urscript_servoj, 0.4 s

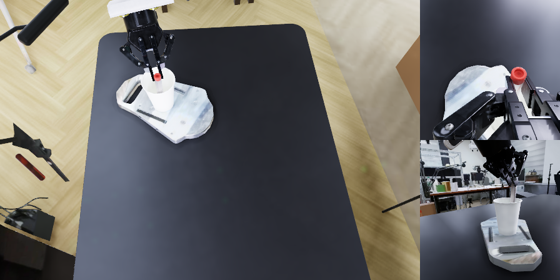R joints 26 41 23 -84 -50 92 -41, 552 313 185, 18 -66 -73, -97 -25 -1, 16. Camera 649 -196 836, 3 45 -89, 100 -7 0
servoj([0.4621, 0.7158, 0.4011, -1.4692, -0.8660, 1.6014, -0.7180])
rq_move(209)

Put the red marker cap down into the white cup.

servoj([0.4632, 0.7636, 0.4013, -1.4587, -0.8687, 1.6445, -0.7104])
rq_move(255)
